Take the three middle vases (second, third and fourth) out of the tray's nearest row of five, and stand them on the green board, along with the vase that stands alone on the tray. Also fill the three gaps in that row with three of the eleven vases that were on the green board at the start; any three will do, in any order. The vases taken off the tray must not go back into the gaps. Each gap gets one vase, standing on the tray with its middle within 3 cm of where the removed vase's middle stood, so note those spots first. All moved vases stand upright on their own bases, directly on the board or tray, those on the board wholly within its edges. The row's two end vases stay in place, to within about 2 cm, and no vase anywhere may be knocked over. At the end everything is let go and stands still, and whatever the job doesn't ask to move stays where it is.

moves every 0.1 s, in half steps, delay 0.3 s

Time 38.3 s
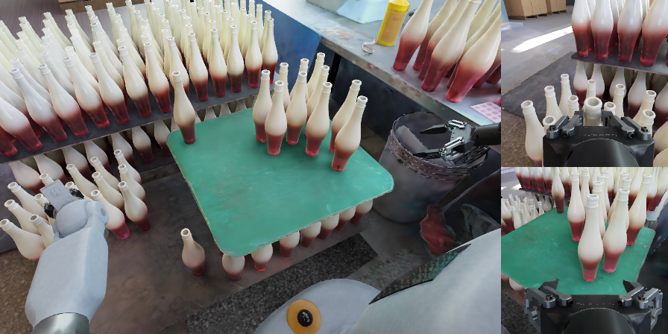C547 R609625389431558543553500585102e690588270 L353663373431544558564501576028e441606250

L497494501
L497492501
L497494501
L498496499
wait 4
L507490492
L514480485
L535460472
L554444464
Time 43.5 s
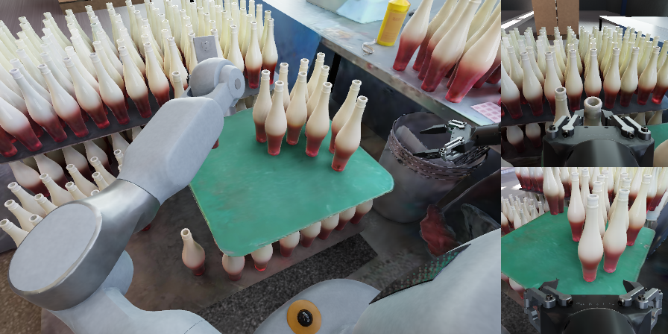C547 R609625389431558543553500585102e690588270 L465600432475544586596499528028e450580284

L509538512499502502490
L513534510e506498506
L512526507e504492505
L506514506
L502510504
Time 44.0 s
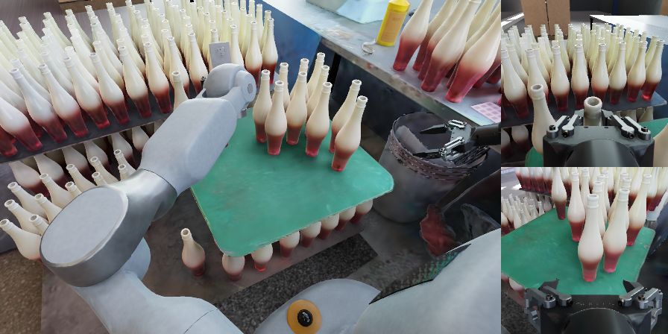C547 R609625389431558543553500585102e690588270 L472606438479544587597499524028e454580289

L501512503
L502516501
L502520501
L502518501
L502512501
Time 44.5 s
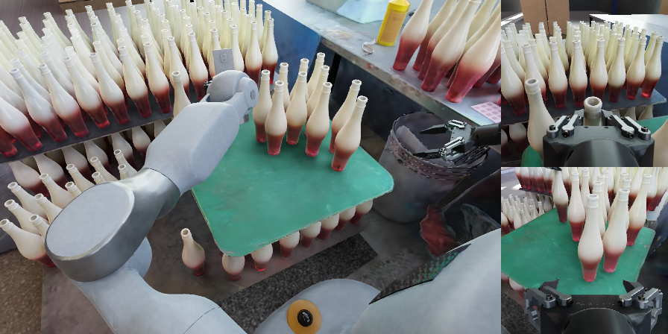C547 R609625389431558543553500585102e690588270 L473609439479544587597500524028e454580290

L502508501
L502504501
L502504501
L502504501
L502504501
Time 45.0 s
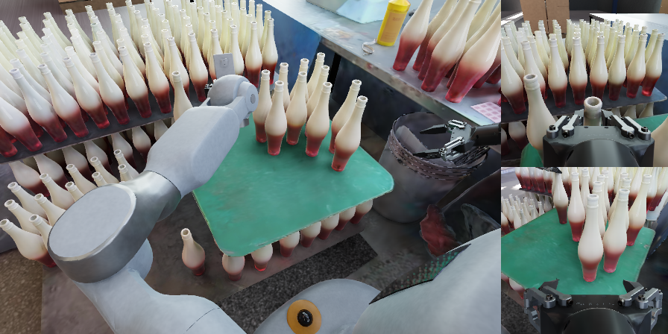C547 R609625389431558543553500585102e690588270 L473611439479544587597500524028e454581290

L500504500
hold
hold
hold
L501502498500502500533
L501502498500502500533
L498502499500500500528
L500502500500500500510
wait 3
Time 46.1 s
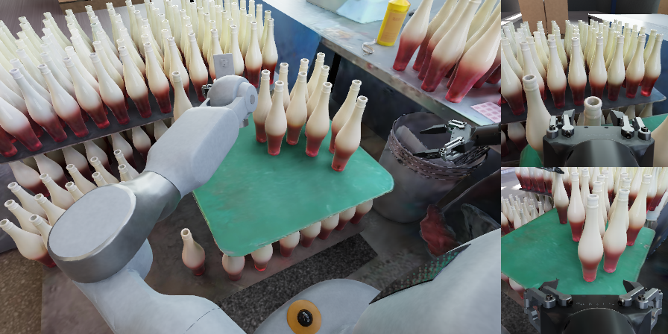C547 R609625389431558543553500585102e690588270 L473611439479543588597500523058e454581289

hold
L503488490
L504476481
L512444463
L520420451
L546430457502506501500
L565458469500510500500
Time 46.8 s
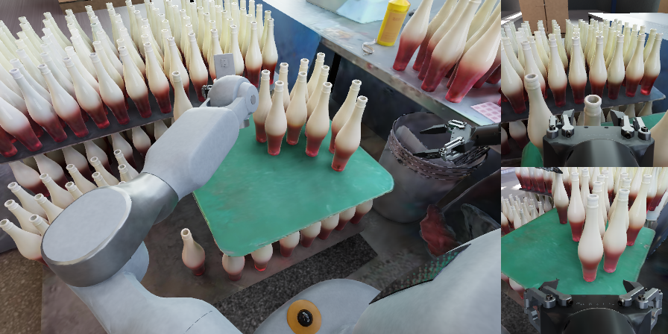C547 R609625389431558543553500585102e690588270 L474610436479544587597500523059e453580288

L559480474500510500500
L558484481502510501500
L565492480501510498500
L574494481501510498500
L576494482500510500500e505488508
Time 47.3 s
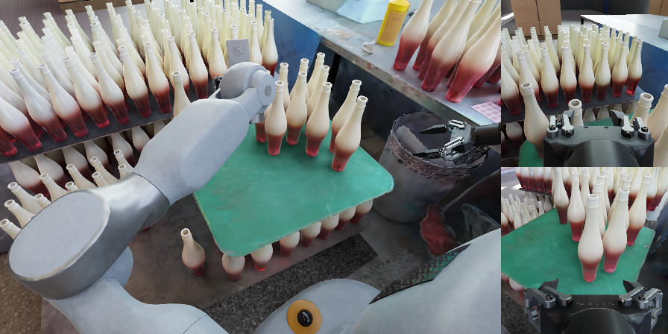C547 R609625389431558543553500585102e690588270 L485599427483544588598500518059e450576285

L576498482500512500500e507488509
L571496482502512501500
L564498482500510500500
L558498485500508500500
L546496490500506500500
